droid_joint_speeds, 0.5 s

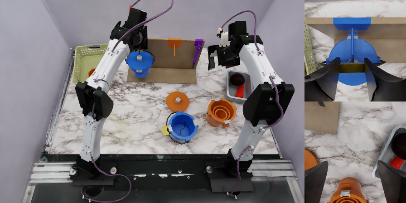R joints 0 113 109 -55 -4 -6, 465 -295 186, 50 7 -86, 13 -99 0, 89. L joints -24 130 141 -52 -16 -16, 539 103 259, 78 -5 -63, -4 -100 2, 44. Camera -109 44 852, 49 -1 -87, -1 -100 0

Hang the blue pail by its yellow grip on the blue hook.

[0.00, 0.00, 0.00, 0.00, 0.00, 0.00, 0.00, 0.00, 0.01, 0.01, -0.01, 0.01, -0.01, 0.63]
